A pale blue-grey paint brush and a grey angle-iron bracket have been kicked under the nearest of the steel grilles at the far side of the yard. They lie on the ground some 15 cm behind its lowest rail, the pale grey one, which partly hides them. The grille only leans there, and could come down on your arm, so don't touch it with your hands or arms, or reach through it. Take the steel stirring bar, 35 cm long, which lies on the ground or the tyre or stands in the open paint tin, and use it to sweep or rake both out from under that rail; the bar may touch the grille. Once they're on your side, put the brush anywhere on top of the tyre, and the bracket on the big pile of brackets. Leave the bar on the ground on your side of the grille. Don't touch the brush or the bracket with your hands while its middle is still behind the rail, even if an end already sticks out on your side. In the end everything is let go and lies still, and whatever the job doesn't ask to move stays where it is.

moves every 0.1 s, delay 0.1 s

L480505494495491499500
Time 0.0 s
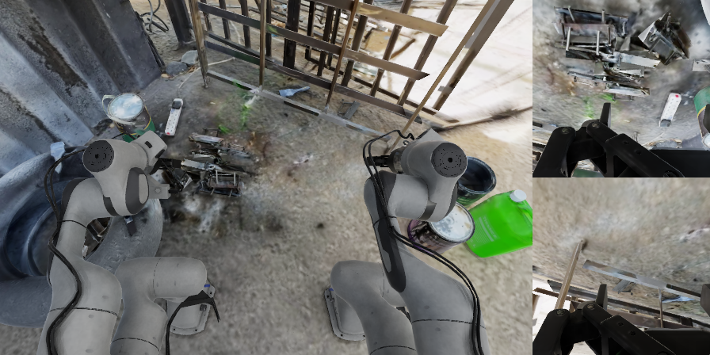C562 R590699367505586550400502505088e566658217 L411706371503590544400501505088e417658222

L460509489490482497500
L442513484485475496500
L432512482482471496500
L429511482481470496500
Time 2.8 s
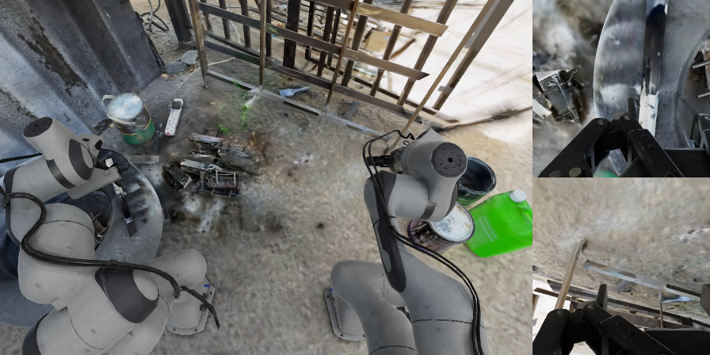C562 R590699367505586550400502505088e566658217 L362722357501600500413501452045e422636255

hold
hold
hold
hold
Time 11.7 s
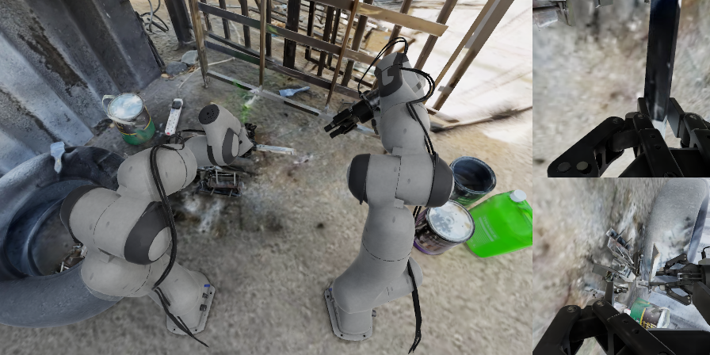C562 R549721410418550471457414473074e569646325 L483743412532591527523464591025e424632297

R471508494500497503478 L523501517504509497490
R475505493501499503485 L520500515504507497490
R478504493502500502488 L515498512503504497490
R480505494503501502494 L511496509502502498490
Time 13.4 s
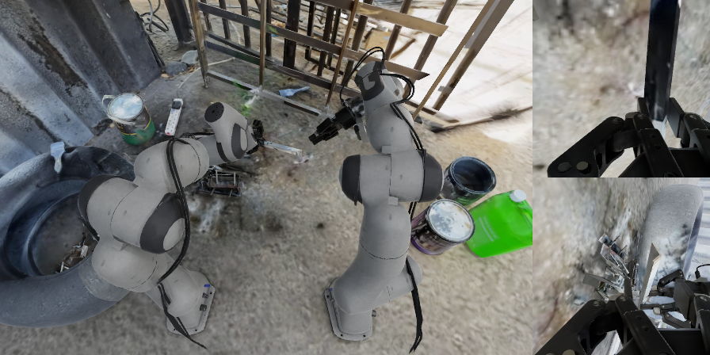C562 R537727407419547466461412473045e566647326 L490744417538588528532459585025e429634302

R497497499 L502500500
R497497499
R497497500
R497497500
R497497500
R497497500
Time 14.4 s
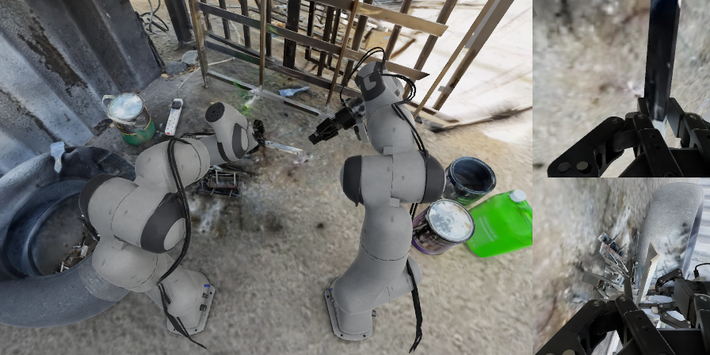C562 R537726407418547467461412472045e566647325 L491744417538588528532459585025e430634302

hold
hold
hold
hold
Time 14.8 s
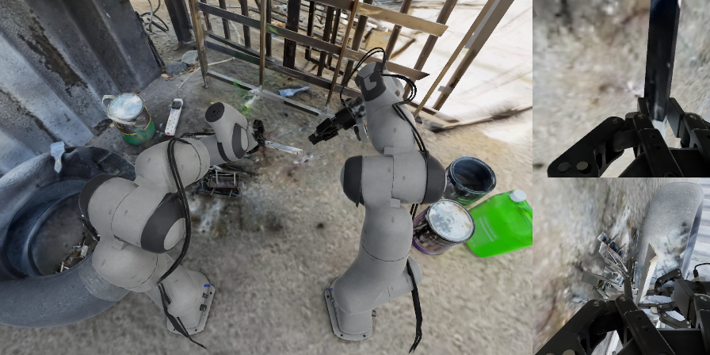C562 R537726407418547467461412472045e566646325 L491744417538588528532459585025e430634302

hold
hold
hold
hold
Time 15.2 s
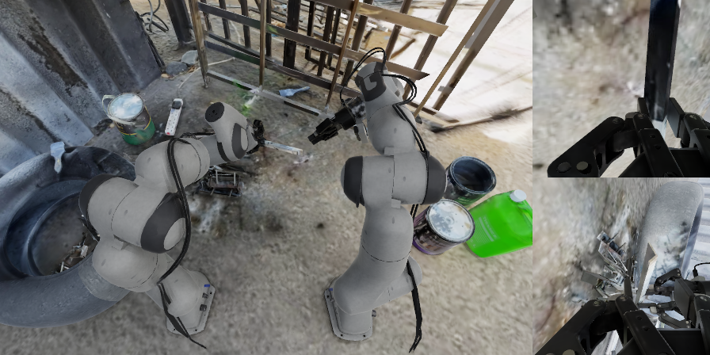C562 R536726407418547468461412472045e566646324 L491744417538588528532459585025e429634302

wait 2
R489507493
R479512487
R472515483500501500500
R478511485
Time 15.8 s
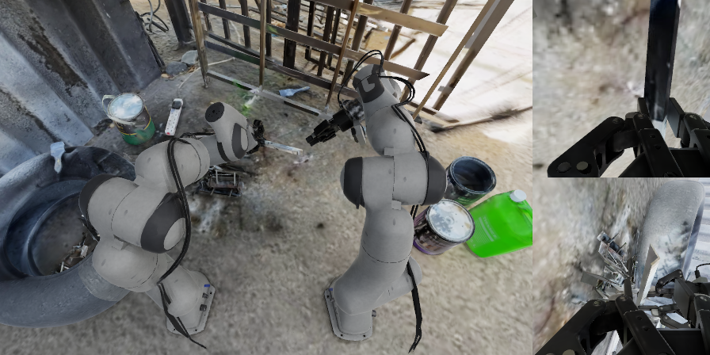C562 R533728405418547468460412472045e566645323 L491744417538588528532459585025e429634302

R481509487
R486507490
R487506492
R488506493
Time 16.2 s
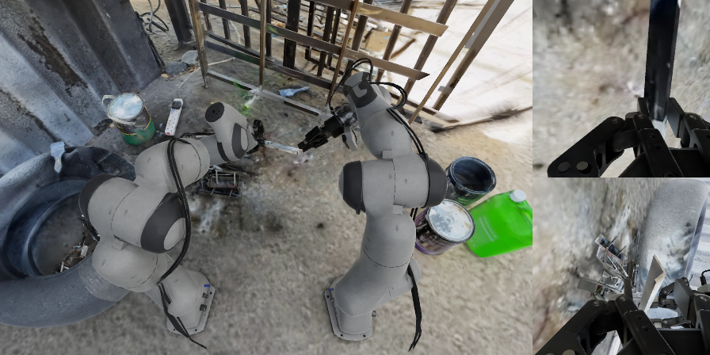C562 R526732402418547468460412473045e564644321 L491744417538588528532459585025e429634302

R490505494
R492504495
R493503496
R493503497
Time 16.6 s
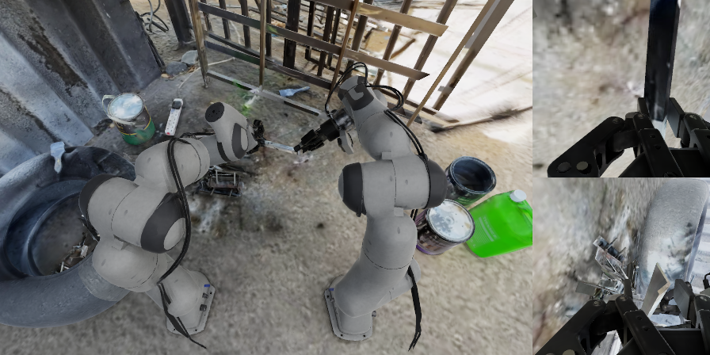C562 R523734400418547468460412473045e564643319 L491744417538588528532459585025e429634302

R493503497
R495503498
R497501499
hold
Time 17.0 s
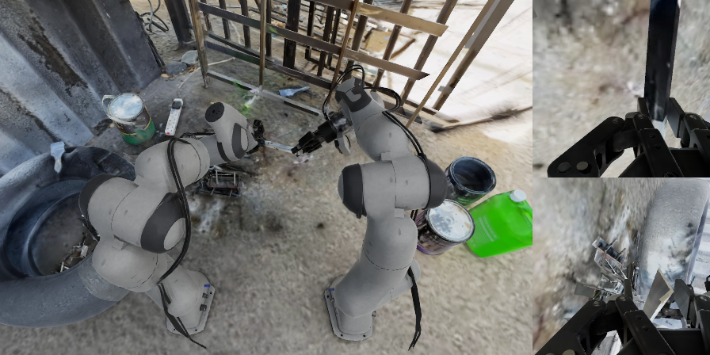C562 R521735399418547468460412473045e563643319 L491744417538588528532459585025e429634302

hold
hold
hold
hold
R501500501501500500460
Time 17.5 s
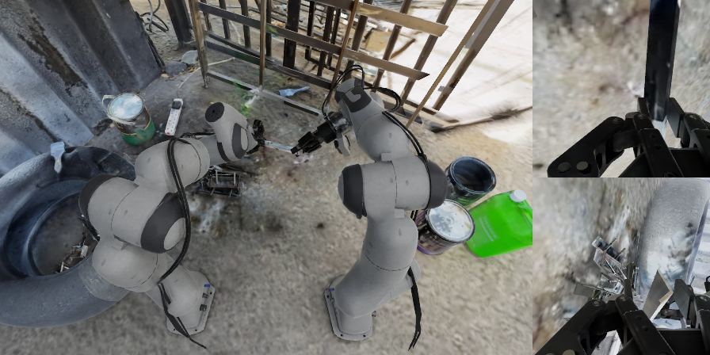C562 R520735399418547469460412473045e563642318 L491744417538588528532459585025e429634302

R501500501501500499460
R501500500500500499460
R501500500500500500467
R501501499500500500476
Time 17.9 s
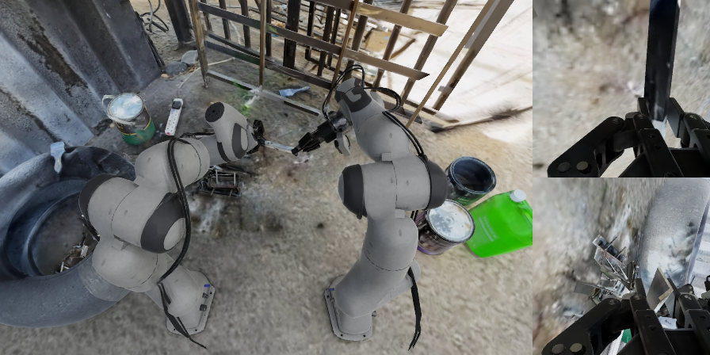C562 R521734399418547469460413472019e563642318 L491744417538588528532459585025e430634302

R501501499499500500485
R501502499499500499488
R501502499499500499488
R501502499499500499488
R501502499
R501502499
R501502499
R501502499
R501502499
R501502499
R501502499
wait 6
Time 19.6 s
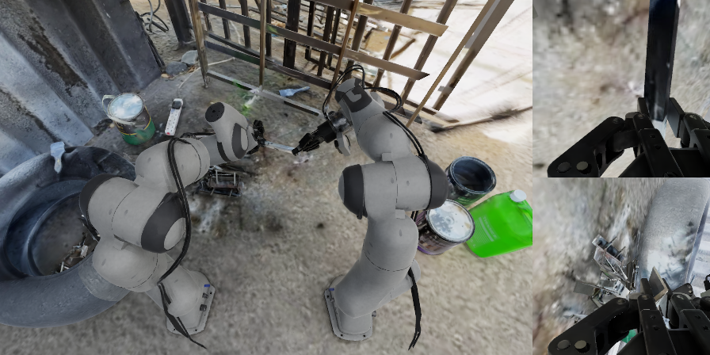C562 R520734399417547469460413473012e563642318 L491744417538588528532459585025e430634303

hold
L500499500500500499540
L500499500500500499540
L500499500500500499540
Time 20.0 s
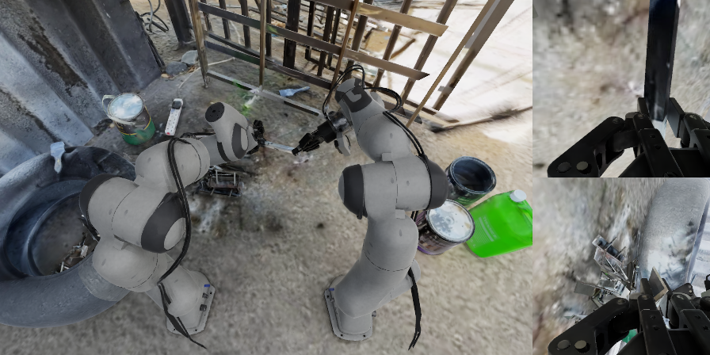C562 R521735399418548469459413473012e563642318 L491744417538588528532459585029e430634303

R498496501 L499502498500500500537
R497492504502499503490 L499507494499500501528
R497491505502499503490 L499508494499500501520
R497491505502499503490 L499508494499500501511
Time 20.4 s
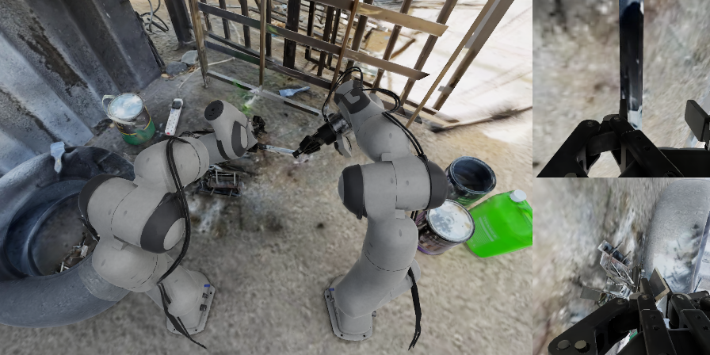C562 R521737398419549468457413474012e563642318 L491742419539587529531458585064e429634302

R497491505502499503490 L499508494
R497491505502500503490 L499508494
R497491505502500503490 L499508494
R497491505502500503490 L498508494
R497491505502500503490 L499507494
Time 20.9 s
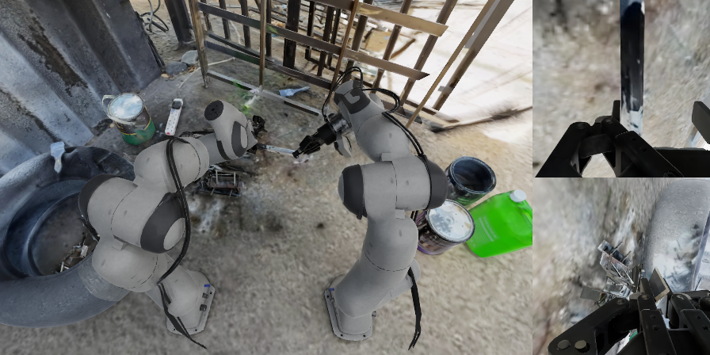C562 R521737398419549468457413474012e563642318 L491742418539588529531458585071e429634302

R497491505502500503490 L499505496
R497492504502500503490 L500503497
R498493503502499503490 L500503498
R499495500 L500502498
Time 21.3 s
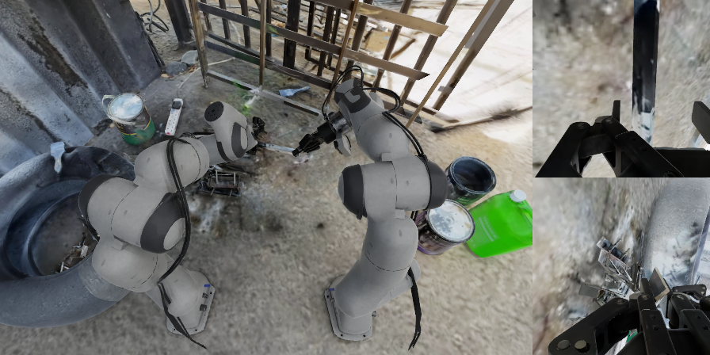C562 R521736399418549469458413473012e563642318 L491743418538588528532459585071e429634302

R499496499 L500502498
R499497499 L500502498
R499497499 L500502498
R499497499 L500502498
R499497499 L500502498
R499497498
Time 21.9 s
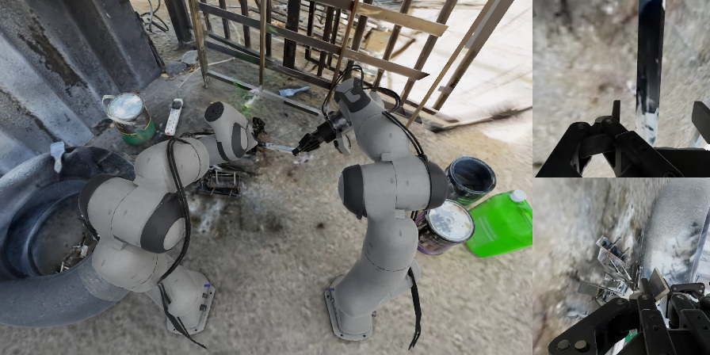C562 R521735399418549469458413472012e563642318 L491743417538588528532459585071e429634302

R500497498
R500498498
R500498499
R500498499
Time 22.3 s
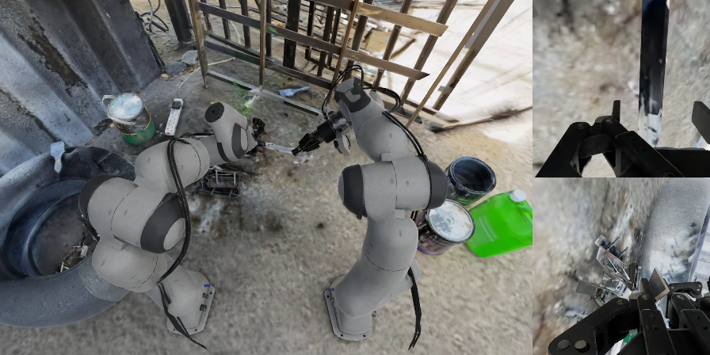C562 R521735399418549469459413472012e563642318 L491744417538588528532459586071e429634302

R500498499
R501498499
R501498499
hold
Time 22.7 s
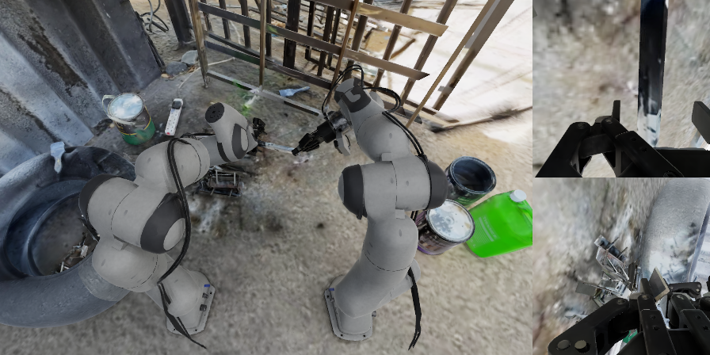C562 R520735399418548469459413472012e563642318 L491744417538588528532459585071e429634302

R523493488499502499490 L485481497498497499500
R546487477499503497490 L470462495497494498500
R536493483500511490490 L450460503493486494500
R516498491500518483490 L435465510489479491500
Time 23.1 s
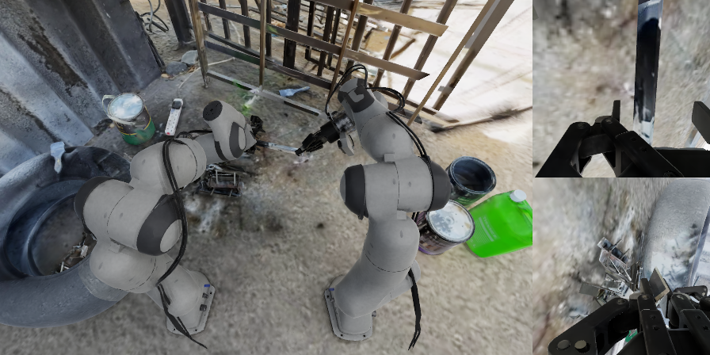C562 R526734398419550470457414473012e565641316 L488739418538588530528459587071e427633300

R490506501500524478490 L427476517486474489507
R472511504500525474490 L427484521485472489507
R465515506500526473490 L431487525484471489509
R466517507500526472490 L436486529484471488500
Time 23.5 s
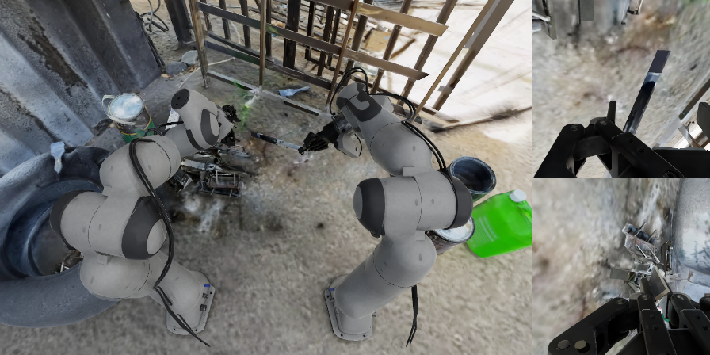C562 R525736401426565487436425484012e568636305 L465732423538587531500467594078e420632296

R471517510500527473490 L440485532485472487505
R475517513501527473490 L443486534486472487500
R476516516502528473490 L450489533487476489500
R476516518502528473490 L457492531488479490500
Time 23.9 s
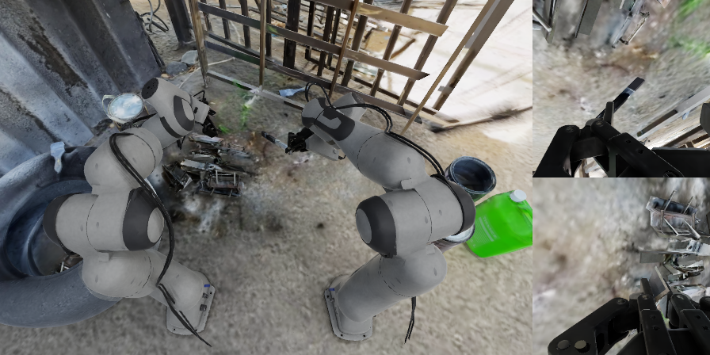C562 R514741405445583502417445504012e567634298 L445727430538587531468481593083e418632298

R476515519503527474490 L466494528490482492500
R476515522504526475490 L471495526491485493500
R478516524504524477490 L477496523492488494500
R478514527504521480490 L480496520493490494500
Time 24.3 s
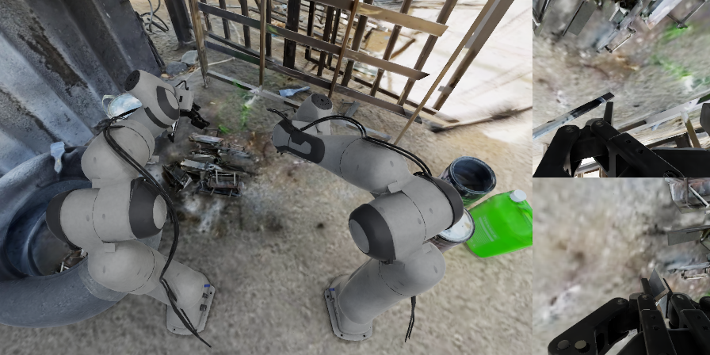C562 R507745408471595512409469527012e562634298 L433725436538587531450491586083e418633302

R481512527504518483490 L484496518494492494505
R483511526504515485490 L486496516495493495505
R486509523504512487490 L491497514496495496500
R489508519503510488490 L496498511497497497500
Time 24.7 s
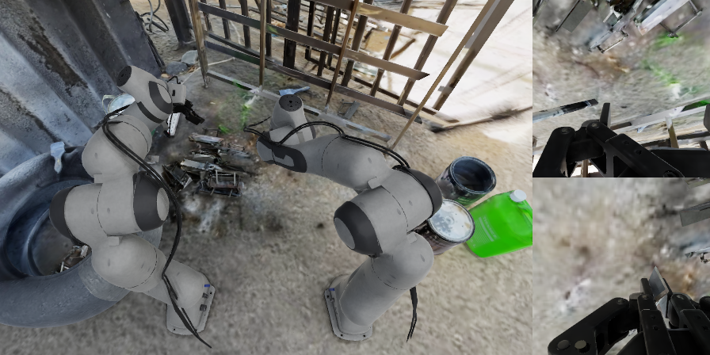C562 R501748412489598516411483542012e556637303 L428724439538587531442496582088e418634305

R491505516502509490490 L500499509497499497500
R493504515502508491490 L502499508498500497500
R496502513502505493490 L501499508498500497500
R499502511502503495490 L501499508498500498500
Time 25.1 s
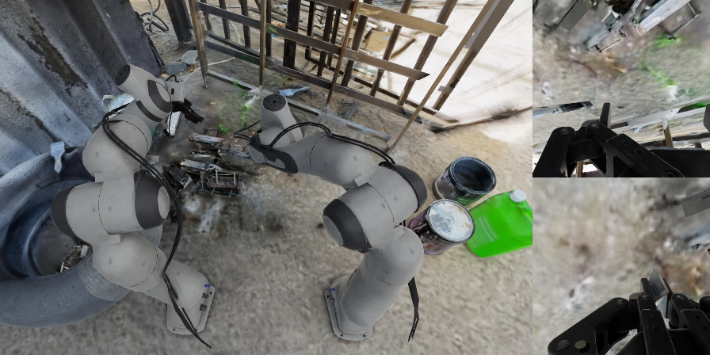C562 R498750414498598517413490549012e551639306 L427724440538587531441497581088e418634306

R500501509502502496490 L501499507
R501501507502501496490 L501499507
R501500506502501497490 L501499507
R501500506502501497490 L501499507
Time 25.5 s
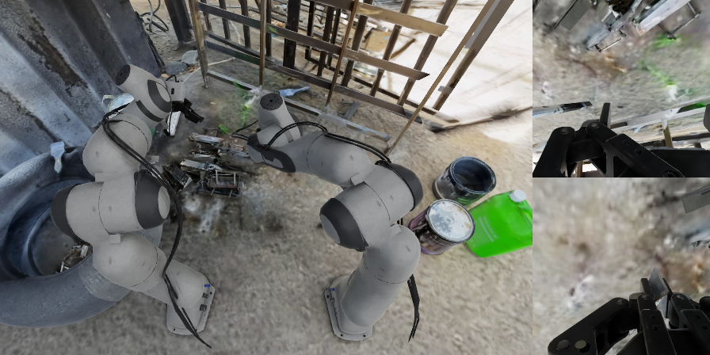C562 R498750416499598517414490550012e550639307 L427724440538587531441498580088e418634306

R500500506502501497490 L501499507
R500500506502500497490 L500499507
R500500505502500497490 L499500506
R500500505502500497490 L499500503
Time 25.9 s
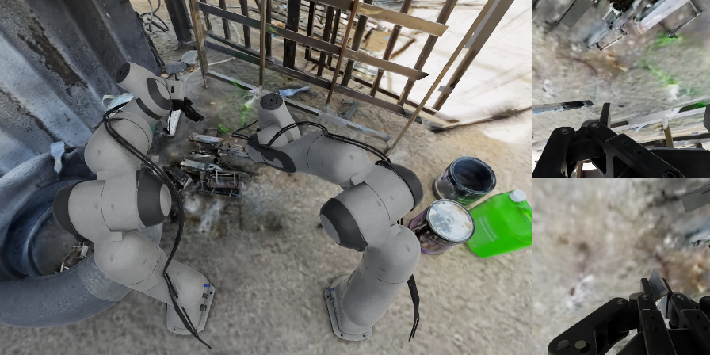C562 R498750416499598517414490550012e550639307 L427724441539587530441499581088e419635307

R500500505502500497490
R500500505502500497490
R500500505502500497490
R500501505502501497490
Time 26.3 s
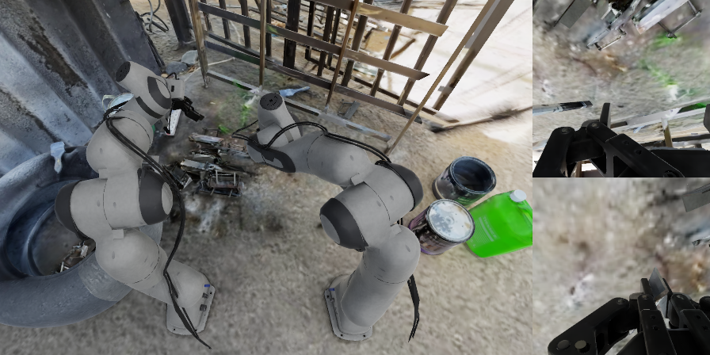C562 R498750416500598518414491550012e550639307 L427724441539587529441499581088e419635308

R500501504
R500501502
hold
hold
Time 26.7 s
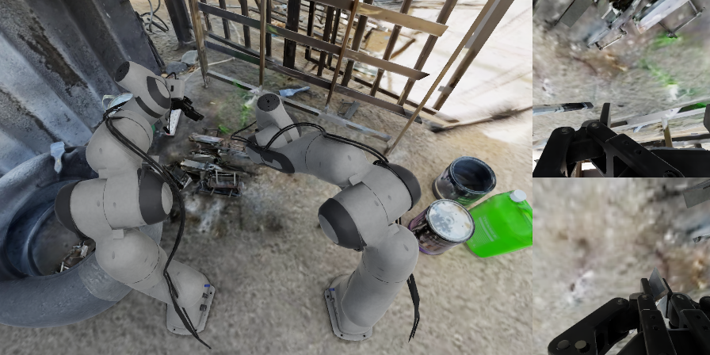C562 R498750417502598519414492551012e549640307 L427724441539587529440500580088e419635308

hold
hold
hold
hold
hold
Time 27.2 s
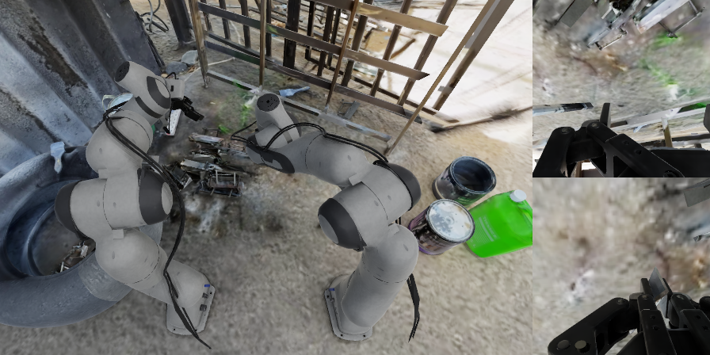C562 R498750417502598519414492551012e549640307 L427724441540587529440500580088e419635308

hold
R504513508501499501490
R508525516
R510536523503499502490
R508533524504499503490
R508536526504498504490
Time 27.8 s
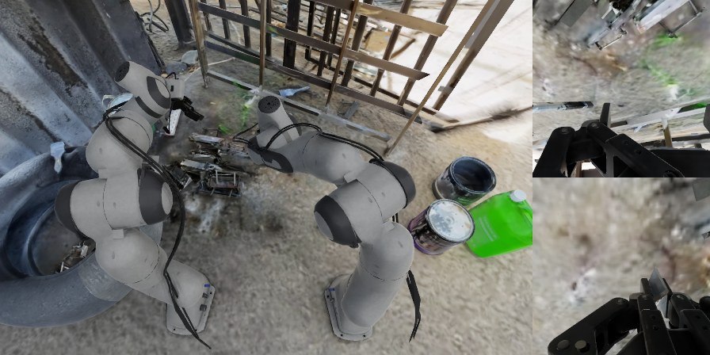C562 R501756420504598520415493552012e547642310 L427724441540587529441500580088e419635308

R509538526504498505490
R511543528504498505490
R510538524503498504490
R511540525503498504490
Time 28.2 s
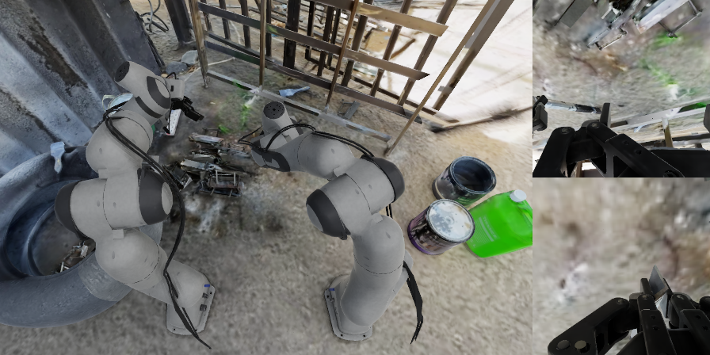C562 R504765426502597524415489551012e544646315 L427724441540587529441500581088e419635308

R510540527503498505490
R512542530504498505490
R511536525503498505490
R513534529504499505490
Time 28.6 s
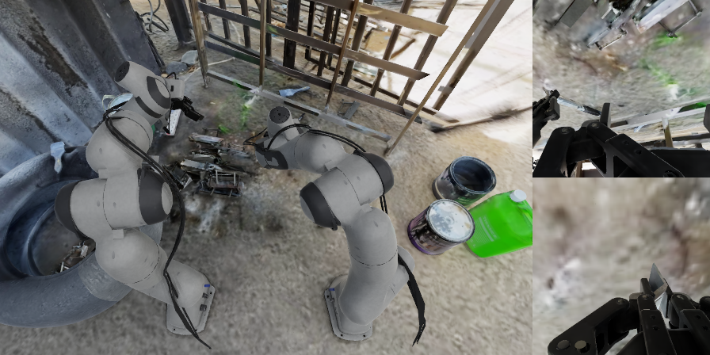C562 R507775433501596527414486550012e541651322 L427724441540587529441500581088e419635308

R514531533505499505490
R516531538506499506490
R514526532506499505490
R515524535506499505490
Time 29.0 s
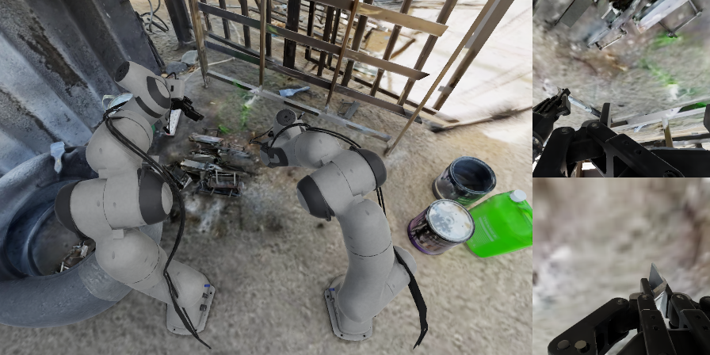C562 R512783441498595531415482549012e541657329 L427724441540587529441500581088e419635308

R516522538507499506490
R518521542508499506490
R516518537507499505490
R517516539506499504490
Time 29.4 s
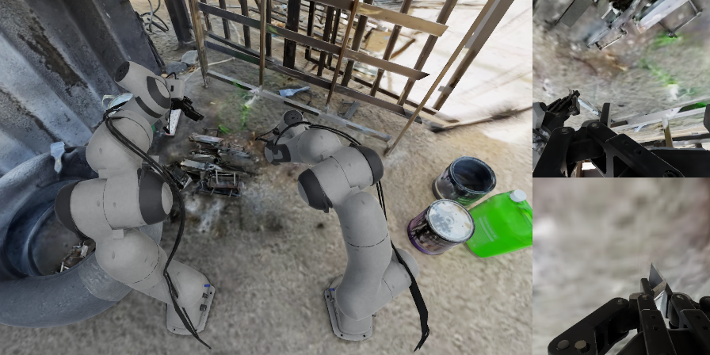C562 R516788451496593536415478548012e542663336 L427724441540587529441500581088e419635308

R516513542506499504490
R517511547506499504490
R514509541505499504490
R515508543504499503490
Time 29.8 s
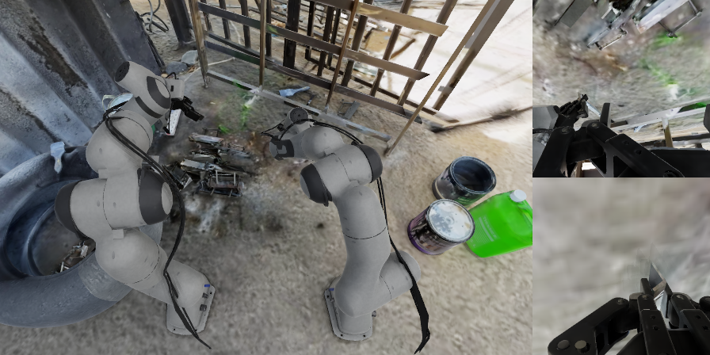C562 R522792461495592540415475547012e545670342 L427724441540587529441500581088e419635308

R515507545502499502490
R516507548
R513506541
R503506542500495500490
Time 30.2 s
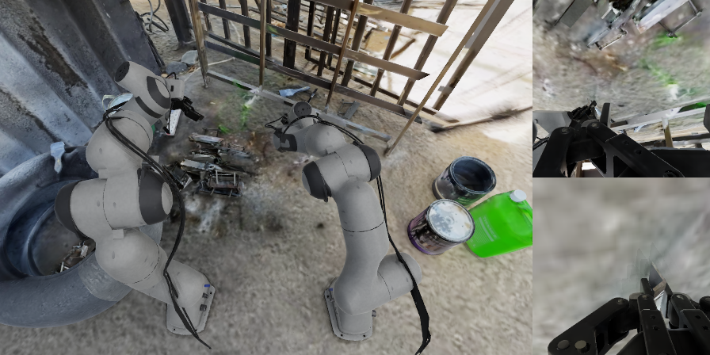C562 R526793472496591541415475547012e547678347 L427724441540587529441500581088e419635308

R492507544499492499490
R487506539499491499490
R486506530500486498490
R489507521500482496490
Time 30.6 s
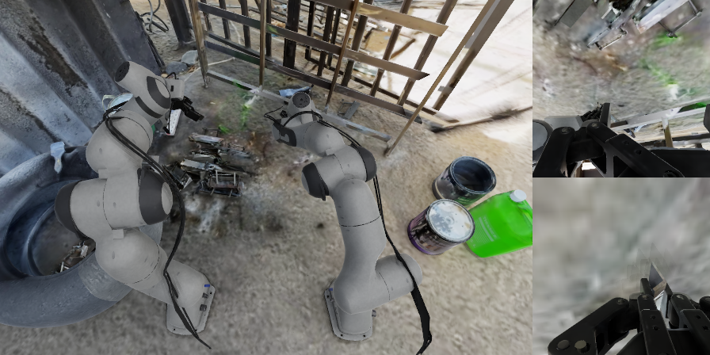C562 R524793482496592540412478542012e548687351 L427724441540587529441500581088e419635308

R495506511499479495490
R500504505498477494490
R503502501498476494490
R504501499498476494490
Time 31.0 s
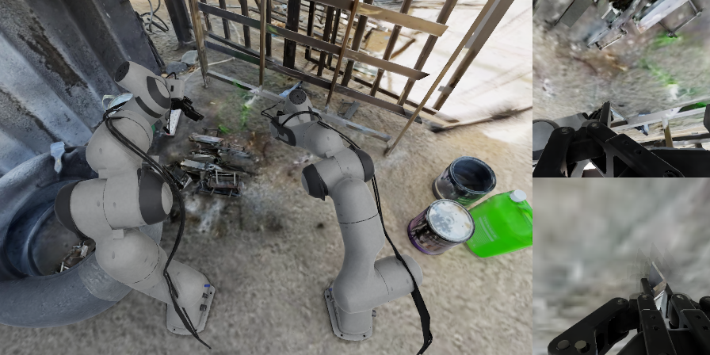C562 R522795484495593537404485525012e549692353 L427724441540587529441500581088e419635308

R503501498498476494490
R502501496498476494490
R501501494498475495490
R500501491498474495490
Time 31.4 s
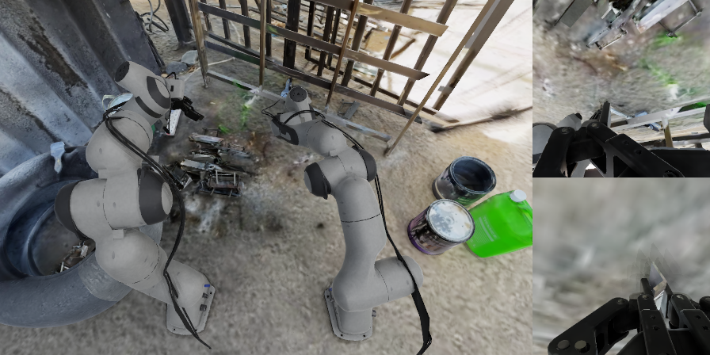C562 R522795483496594534400494503012e551692354 L427723441540587529441500581088e419635308

R499501487499474496490
R498500484499474497490
R497499480499474498490
R497498477499473498490
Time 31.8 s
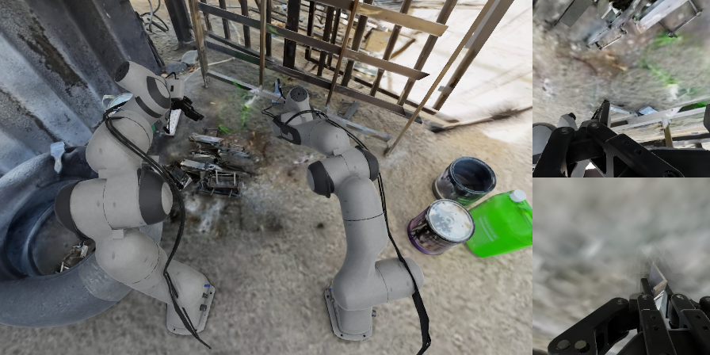C562 R521796482494594532402501479012e553692354 L427723441540587529441500581088e419635308

R497496475499473498490
R497495473499473499490
R496495472499473499490
R496495471499473499490
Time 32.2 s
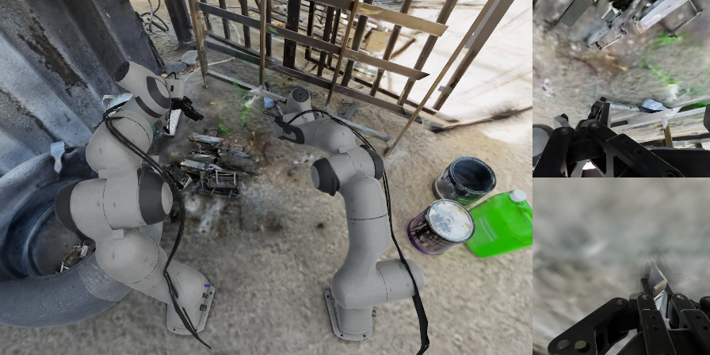C562 R520797478490595529410504456013e556690354 L427723441540587529441500581088e419635308

R496494470499472499490
R496494470498472500490
R495494467498472500490
R495494466498473500490
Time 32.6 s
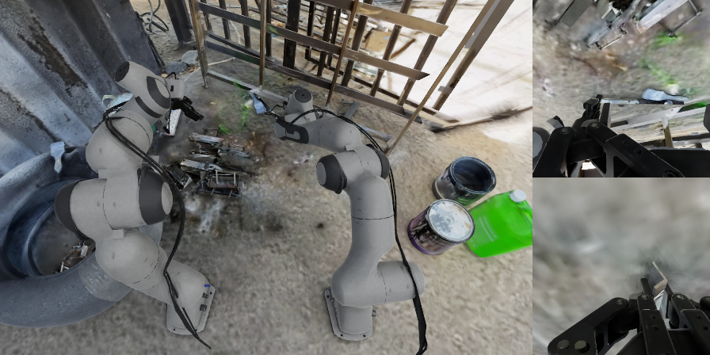C562 R519797473486596525424506435013e560687354 L427723441540587529441500581088e419635308

R495494465498474499490
R495494465499476499490
R495494467499479499490
R497494473499485500490
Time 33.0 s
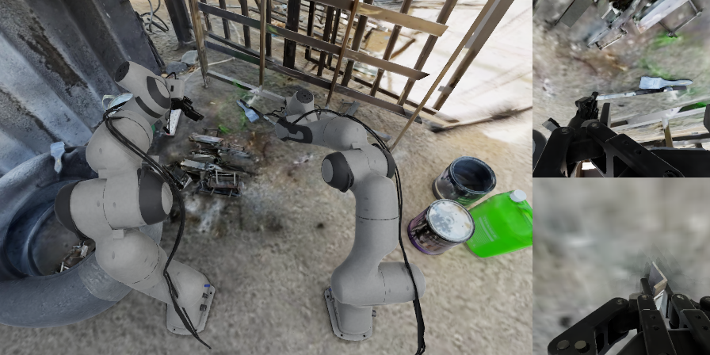C562 R517797468483596521440507420013e563684354 L427724441540587529441500581088e419635308

R498494475499487501490
R499494477499488501490
R499494477499487501490
R499494476499487500490
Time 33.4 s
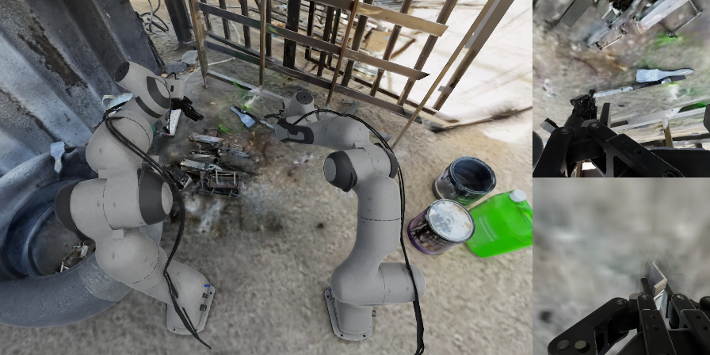C562 R516797464482597519449507414013e564682353 L427724441540587529441500581088e419635308

R498494476499487500490
R499494479499490501490
R500494481498492501490
R501494484499494501490
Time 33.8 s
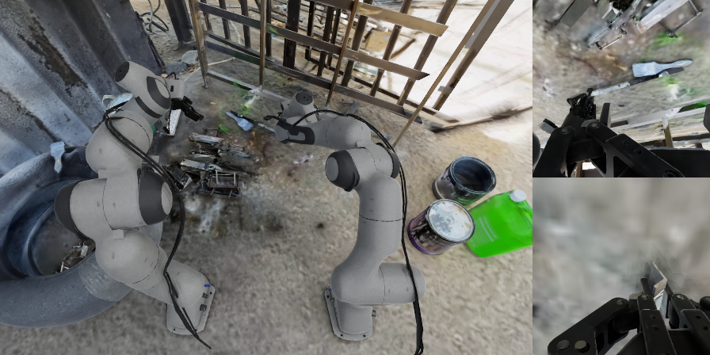C562 R515797462481597517456507410013e565682353 L427724441540587529441500581088e419635308

R501494485499495501490
R501494485499496501490
R501494485499496501490
R501494485499496501490
R501494485499496501490
R501494486499496501490
